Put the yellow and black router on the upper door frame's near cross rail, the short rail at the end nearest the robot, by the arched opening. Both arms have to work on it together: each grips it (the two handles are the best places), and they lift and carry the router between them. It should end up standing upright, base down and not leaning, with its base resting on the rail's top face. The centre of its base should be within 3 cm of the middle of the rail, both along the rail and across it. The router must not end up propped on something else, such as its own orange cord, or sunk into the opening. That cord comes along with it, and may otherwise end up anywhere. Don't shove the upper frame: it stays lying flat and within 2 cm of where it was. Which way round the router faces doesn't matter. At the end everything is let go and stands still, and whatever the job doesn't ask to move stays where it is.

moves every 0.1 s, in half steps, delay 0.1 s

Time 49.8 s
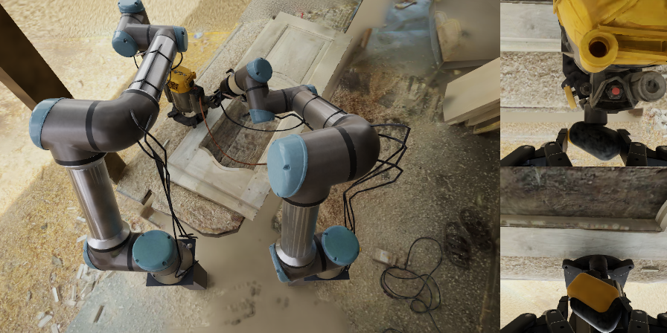C562 R466719439442577528456500410057 L413720465505600497456500410058

R520502460 L520500458
R522502456 L522500456
R522502456 L522500456
R520504462 L520500462
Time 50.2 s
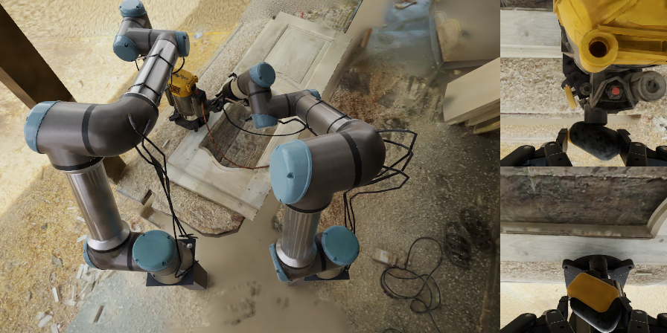C562 R469719434442577528456500410057 L416720460505600497456500410058

R520504462 L520502462
R520504462 L520502462
R520504460 L520502458
R522504458 L522502456
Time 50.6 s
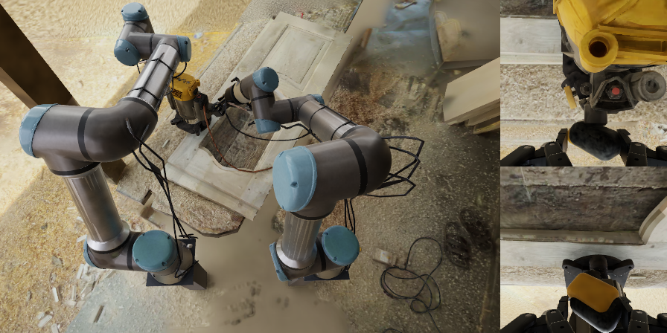C562 R471719430442577528456500410057 L418720456505600497456500410058

R522504456 L522500456
R520504462 L520500462
R520504462 L520500462
R520504462 L520500462
